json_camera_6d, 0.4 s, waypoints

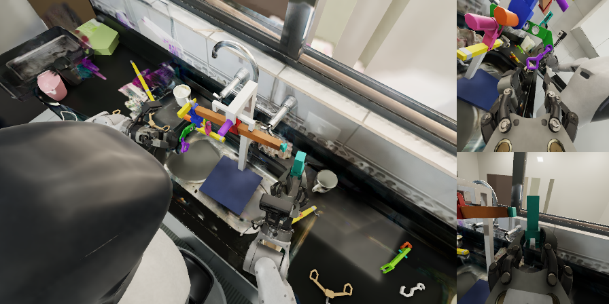R 175 49 650, 32 -95 2, 90 30 -33, 28. L -193 -30 844, 92 26 -30, -36 23 -90, 41. Camera 931, 0 -45 -89
{"right": {"position": [0.175, 0.049, 0.650], "rotation": [-0.302, -0.122, -0.945, 0.897, 0.298, -0.326], "gripper": 0.028}, "left": {"position": [-0.193, -0.030, 0.844], "rotation": [0.166, -0.937, -0.307, -0.358, 0.233, -0.904], "gripper": 0.041}}

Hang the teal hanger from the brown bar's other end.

{"right": {"position": [0.169, 0.029, 0.652], "rotation": [-0.352, -0.104, -0.930, 0.863, 0.349, -0.366], "gripper": 0.000}, "left": {"position": [-0.193, -0.030, 0.844], "rotation": [0.168, -0.936, -0.308, -0.358, 0.233, -0.904], "gripper": 0.042}}
